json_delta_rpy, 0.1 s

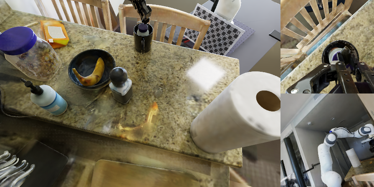R 510 -111 149, -31 7 -95, 21 98 0, 17. Camera 871 272 545, -30 -34 -89, -75 66 0

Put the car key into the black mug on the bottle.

{"arm": {"position": {"x": 0.3, "y": 0.1, "z": -1.4}, "grip": 0.00}}
